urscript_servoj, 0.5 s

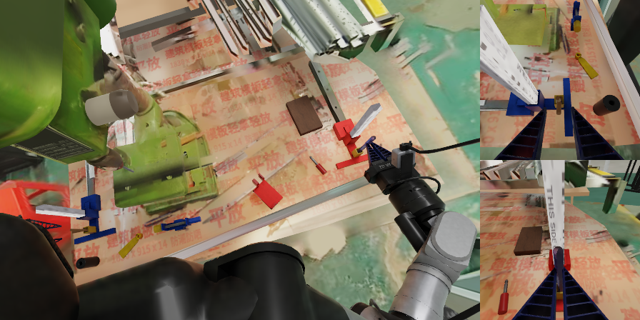R joints 27 -32 -40 -71 52 -52 -7, 218 -603 128, 94 -3 -34, -4 -100 0, 10. L joints -36 79 -64 -61 -28 -76 40, 281 343 122, -4 -77 -63, -100 6 0, 36. Camera 74 -247 843, 31 1 -95, -31 -94 -11
servoj([0.4797, -0.5653, -0.7039, -1.2434, 0.9008, -0.9144, -0.1206]) # right
rq_move(231) # right
servoj([-0.6226, 1.3795, -1.1167, -1.0595, -0.4928, -1.3196, 0.7006]) # left
rq_move(166) # left

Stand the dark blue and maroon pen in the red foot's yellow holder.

servoj([0.4456, -0.5600, -0.6963, -1.1827, 0.9030, -0.9324, -0.1618]) # right
rq_move(255) # right
rq_move(164) # left
